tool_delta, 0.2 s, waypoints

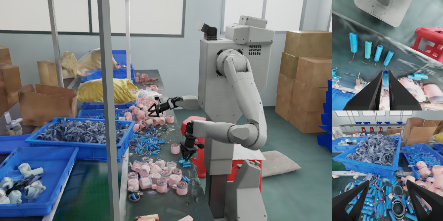R -120 741 1984, -93 36 -10, -11 0 99, 89. L 119 888 1569, -19 98 -3, 48 6 -87, 13. Camera 947, 0 34 94, 100 0 0

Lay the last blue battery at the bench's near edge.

L512526501500502521487
